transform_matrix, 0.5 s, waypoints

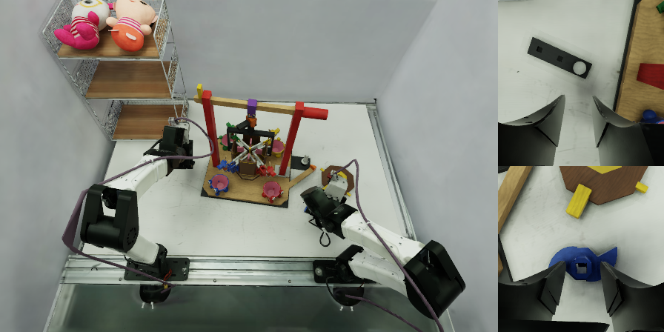R 211 -253 36, 65 -28 -70, -39 -92 1, 48. L 367 254 82, 63 -1 -78, 0 -100 1, 38. Camera -160 31 953, 51 -2 -86, 1 -100 3
right matrix: 0.650 -0.390 0.652 0.211 -0.268 -0.921 -0.283 -0.253 0.711 0.009 -0.703 0.036; gripper: 0.048
left matrix: 0.778 -0.003 0.629 0.367 0.003 -1.000 -0.008 0.254 0.629 0.008 -0.778 0.082; gripper: 0.038

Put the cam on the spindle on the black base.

right matrix: 0.661 -0.376 0.649 0.211 -0.267 -0.927 -0.264 -0.250 0.701 0.002 -0.713 0.036; gripper: 0.006
